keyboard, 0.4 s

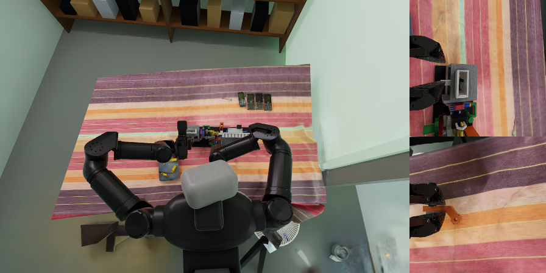R 54 1219 115, 6 100 2, 8 -3 100, 12. L -125 1112 337, -1 87 50, 100 1 -1, 33. Camera 1286, -1 96 30, 100 2 0

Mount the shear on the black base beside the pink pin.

R> r14 x12
